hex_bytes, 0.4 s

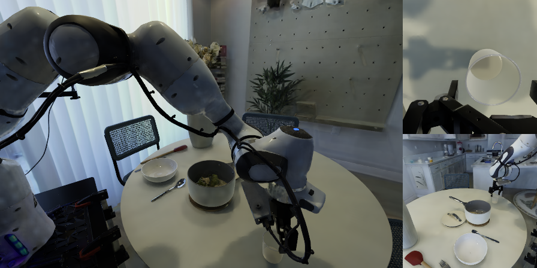R 210 511 408, 0 100 0, -5 -1 100, 83. Camera 584, -1 39 92, 100 2 0

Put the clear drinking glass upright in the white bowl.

8017FD8AA800800800013
